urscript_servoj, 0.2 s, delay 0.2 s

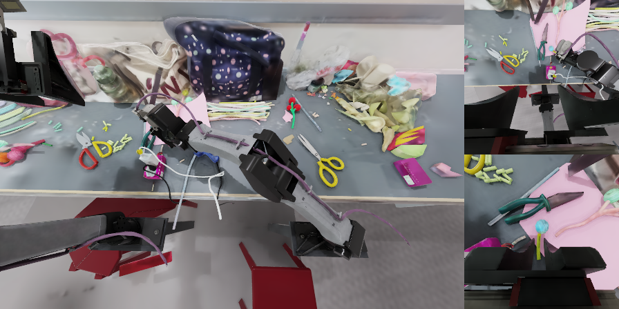R joints 59 153 128 -11 -2 -1, 345 264 21, 39 71 -59, 88 -48 0, 20. L joints 11 84 110 -87 6 9, 270 363 318, 49 -1 -87, 1 -100 1, 87. Camera 46 -14 549, 40 2 -92, 2 -100 -1
servoj([1.0269, 2.6629, 2.2298, -0.2002, -0.0344, -0.0239]) # right
rq_move(195) # right
servoj([0.1940, 1.4715, 1.9266, -1.5270, 0.0991, 0.1628]) # left
rq_move(0) # left

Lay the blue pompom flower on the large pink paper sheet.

servoj([1.0102, 2.4493, 2.0319, -0.1156, 0.0027, 0.0013]) # right
